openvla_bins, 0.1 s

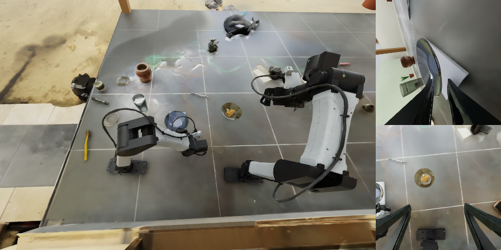R 369 -103 562, 0 -1 100, 100 6 0, 98. L -47 37 780, -24 -47 85, 15 85 51, 28. Camera 750, 3 -45 -89

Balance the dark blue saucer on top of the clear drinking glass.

128 128 128 128 128 128 255 128 128 128 128 128 128 70
